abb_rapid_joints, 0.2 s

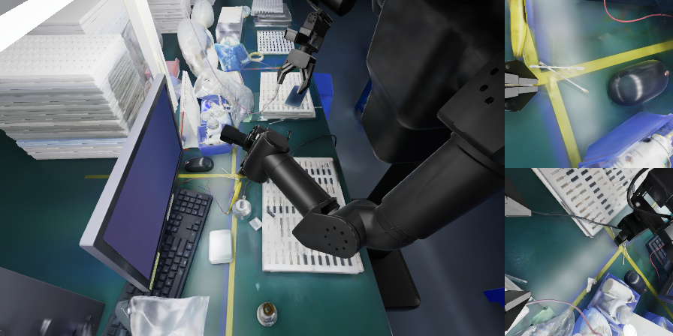R joints -72 -129 106 -155 -50 29 16, 188 -308 203, 38 37 -85, 71 -71 0, 81. L joints -26 10 -57 -90 81 49 68, 362 -77 18, 39 -13 -91, -32 -95 0, 3. Camera 334 431 681, -1 -62 -78, -100 3 -1
T_ROB_R: MoveAbsJ [-72.2,-129.2,106.2,-154.8,-50.1,29.3,15.7], vmax, fine, tool0;
T_ROB_R: g_MoveTo 80.8;
T_ROB_L: MoveAbsJ [-26.0,9.7,-56.9,-90.2,80.6,48.9,68.0], vmax, fine, tool0;
T_ROB_L: g_MoveTo 2.6;

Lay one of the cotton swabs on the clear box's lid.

T_ROB_R: g_MoveTo 80.9;
T_ROB_L: MoveAbsJ [-29.4,8.8,-57.3,-89.0,84.3,48.9,69.7], vmax, fine, tool0;
T_ROB_L: g_MoveTo 0.0;
